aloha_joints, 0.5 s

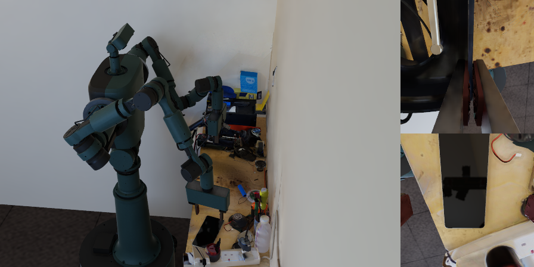R joints 34 85 77 96 31 31 -113, 404 -353 110, 5 13 -99, 96 -26 1, 85. L joints -130 -130 134 -78 -7 131 -50, 401 39 173, 1 -1 -100, -18 -98 1, 2. Camera 499 -1559 1298, -9 82 -56, 99 11 0
[-2.268, -2.266, 2.336, -1.363, -0.114, 2.283, -0.875, 0.02, 0.599, 1.479, 1.351, 1.677, 0.540, 0.541, -1.970, 0.99]

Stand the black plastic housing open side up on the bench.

[-2.254, -2.259, 2.365, -1.369, -0.136, 2.282, -0.905, 0.00, 0.599, 1.479, 1.351, 1.677, 0.540, 0.541, -1.970, 1.00]
